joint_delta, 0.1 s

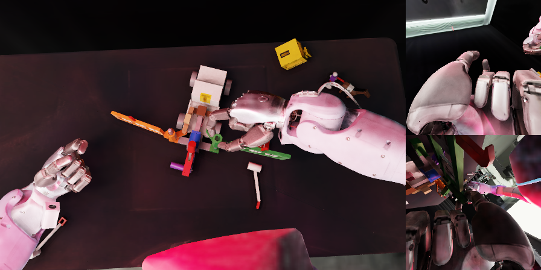R joints 87 -52 -15 98 -71 -1 19, 384 -25 188, -33 69 -65, -90 -43 -1, 18, tips -49 -75 197, -46 -101 197, -28 -75 101, -8 -76 93, 11 -84 84. L joints 29 -63 28 77 9 59 15, 377 270 232, 3 -62 79, 55 -65 -53, 18, tips -46 82 193, -44 107 192, -28 79 97, -7 80 91, 12 87 82. Camera 240 24 946, 20 -2 -98, -11 -99 0

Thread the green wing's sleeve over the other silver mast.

R497502499497498497502482t500500500 L500500500500500500500503t500501500i500499500m500500500r500500500
